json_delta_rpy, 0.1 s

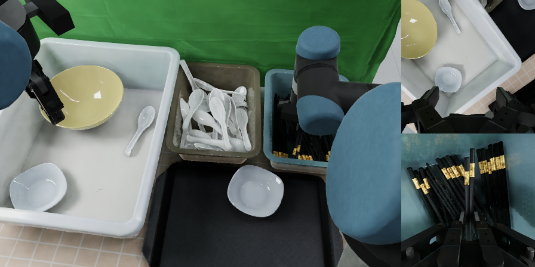R 568 -180 70, 10 -13 -99, 19 98 -11, 12. L 334 303 351, 0 -2 -100, -64 -77 1, 85. Camera 4 -2 792, 57 8 -82, 14 -99 0

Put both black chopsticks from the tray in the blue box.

{"right": {"position": {"x": 0.3, "y": 0.1, "z": -0.1}, "grip": 0.00}}
